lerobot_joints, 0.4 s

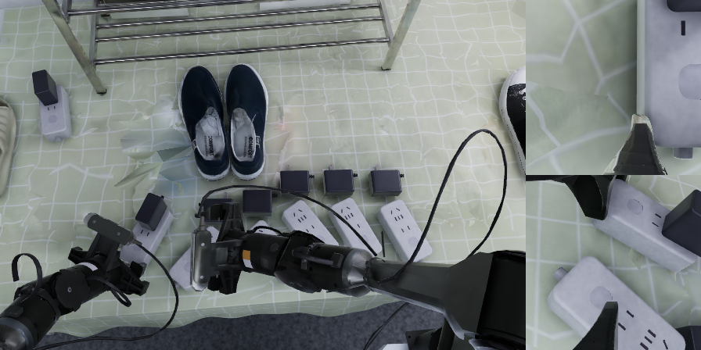R joints 63 94 -48 6 -1 -37, 197 83 107, 36 66 -66, 91 -10 40, 83. L joints -12 64 -13 -30 17 42, 191 226 32, 39 -22 -89, -49 -87 0, 51. Camera -3 -6 854, 39 -2 -92, -7 -100 0
{"right_j1.pos": 62.5, "right_j2.pos": 94.1, "right_j3.pos": -48.1, "right_j4.pos": 5.9, "right_j5.pos": -1.2, "right_j6.pos": -36.5, "right_grip.pos": 82, "left_j1.pos": -11.8, "left_j2.pos": 64.2, "left_j3.pos": -12.7, "left_j4.pos": -30.4, "left_j5.pos": 17.0, "left_j6.pos": 42.1, "left_grip.pos": 50}

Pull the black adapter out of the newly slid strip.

{"right_j1.pos": 64.7, "right_j2.pos": 95.5, "right_j3.pos": -40.3, "right_j4.pos": 8.4, "right_j5.pos": -22.6, "right_j6.pos": -17.4, "right_grip.pos": 83, "left_j1.pos": -17.7, "left_j2.pos": 57.6, "left_j3.pos": -9.7, "left_j4.pos": -22.5, "left_j5.pos": 20.0, "left_j6.pos": 32.2, "left_grip.pos": 48}
